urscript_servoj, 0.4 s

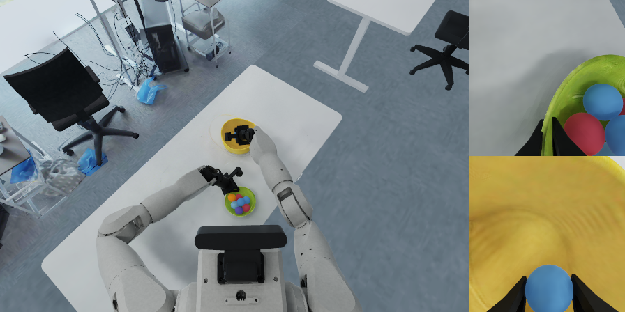R joints -47 -5 37 38 43 2 44, 837 -8 64, 48 40 -78, 84 7 54, 38. L joints 46 37 -76 -85 45 40 34, 530 -3 41, -6 -63 -78, -89 -32 32, 7. Camera 37 13 1322, 47 0 -88, -1 -100 0
servoj([-0.8266, -0.0829, 0.6492, 0.6591, 0.7509, 0.0287, 0.7619]) # right
rq_move(147) # right
servoj([0.8028, 0.6484, -1.3312, -1.4821, 0.7927, 0.6996, 0.5989]) # left
rq_move(235) # left

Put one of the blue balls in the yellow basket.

servoj([-0.8450, -0.0644, 0.6596, 0.6104, 0.7583, 0.0593, 0.7390]) # right
rq_move(160) # right
rq_move(255) # left
